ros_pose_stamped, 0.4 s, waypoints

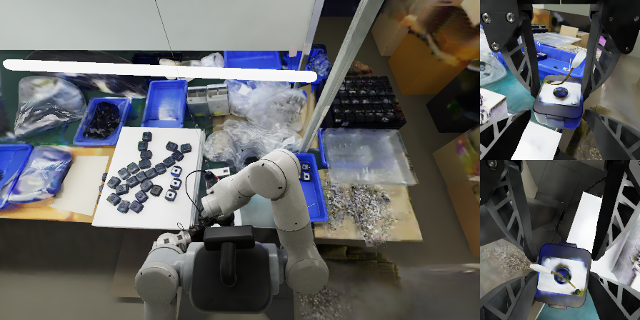R 187 18 149, -13 -10 -99, 93 34 -15, 45. L 177 48 130, 29 -91 -29, -93 -34 15, 58. Camera -21 -28 1197, 45 -1 -89, -5 -100 -1
right_pose: {position: {x: 0.1870, y: 0.0176, z: 0.1485}, orientation: {x: -0.569, y: -0.818, z: 0.077, w: 0.025}}
right_gripper: {position: 0.0453}
left_pose: {position: {x: 0.1772, y: 0.0480, z: 0.1299}, orientation: {x: 0.684, y: -0.420, z: 0.452, w: 0.389}}
left_gripper: {position: 0.0579}

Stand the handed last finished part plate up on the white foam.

right_pose: {position: {x: 0.1858, y: 0.0175, z: 0.1486}, orientation: {x: -0.569, y: -0.818, z: 0.078, w: 0.025}}
right_gripper: {position: 0.0304}
left_pose: {position: {x: 0.1780, y: 0.0374, z: 0.1367}, orientation: {x: 0.683, y: -0.419, z: 0.453, w: 0.391}}
left_gripper: {position: 0.0296}
